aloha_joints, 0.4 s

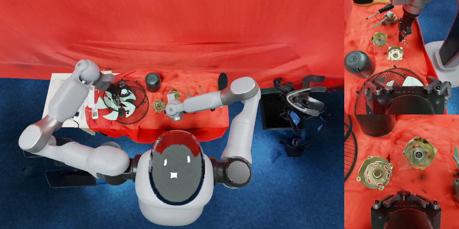R joints -159 -78 87 105 149 1 58, 390 36 17, 28 8 -96, 24 -97 -1, 4. L joints 12 -12 25 -102 -21 19 84, 389 271 208, -4 -47 -88, -100 9 0, 100. Camera -33 10 1287, 30 1 -95, 5 -100 0
[0.210, -0.217, 0.438, -1.780, -0.373, 0.323, 1.461, 0.98, -2.779, -1.366, 1.525, 1.827, 2.599, 0.019, 1.014, 0.04]

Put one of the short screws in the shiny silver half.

[0.210, -0.217, 0.438, -1.780, -0.373, 0.323, 1.461, 0.98, -2.735, -1.364, 1.583, 1.946, 2.649, 0.077, 1.108, 0.00]
